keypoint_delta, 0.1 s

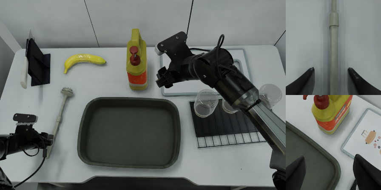R 48 587 378, -34 82 46, 82 2 57, 57. L -393 819 261, 17 90 40, 98 -12 -16, 40. Camera 869, -4 89 46, 100 5 0

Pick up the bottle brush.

R473498528499492514491490510 L500500500496500501504499499
